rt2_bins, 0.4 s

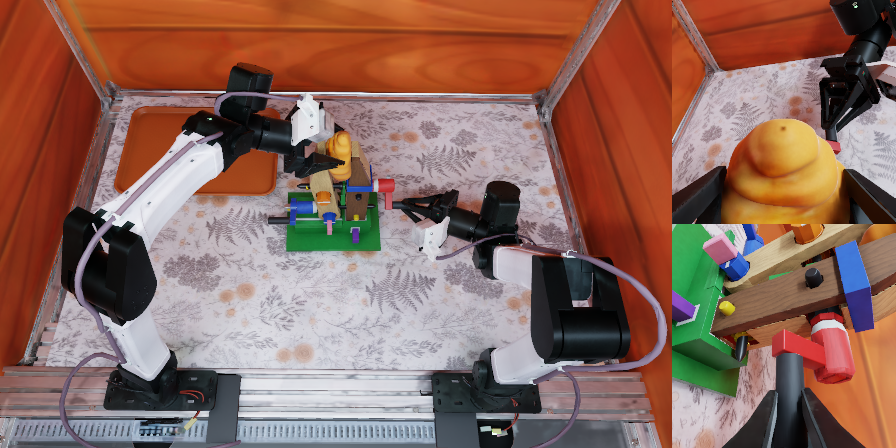R 340 -160 141, 48 84 -24, 42 2 91, 14. L 373 -14 286, 11 -91 -39, -98 -3 -20, 59. Camera -146 5 957, 48 -2 -88, 0 -100 3

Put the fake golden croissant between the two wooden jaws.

0 128 127 110 124 143 125 255 127 126 129 129 127 126 13
